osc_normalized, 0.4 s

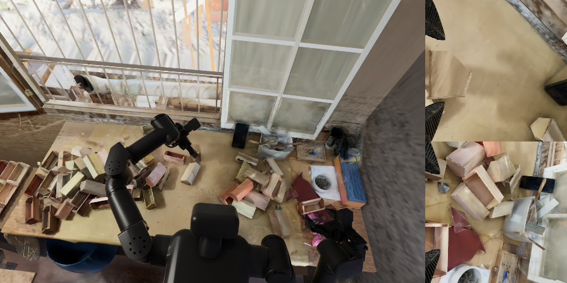R 263 -448 188, 75 30 -59, 36 -93 -2, 95. L 582 139 104, 24 -34 -91, -80 -59 0, 81. Camera -161 -2 1272, 57 3 -82, 9 -100 3

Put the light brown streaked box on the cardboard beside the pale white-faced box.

[0.000, 0.000, 0.000, 0.000, 0.000, 0.000, -1.00, -0.036, 0.049, 0.128, 0.000, 0.000, 0.000, -0.74]
